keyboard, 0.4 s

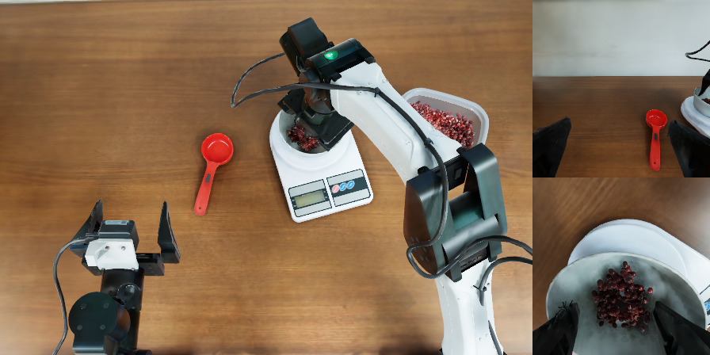R 63 826 397, -8 99 14, 71 16 -69, 63. L -211 724 210, 0 11 99, 100 -1 1, 95. Camera 904, -2 94 34, 100 2 0

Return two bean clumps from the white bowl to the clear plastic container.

R> f9 x4
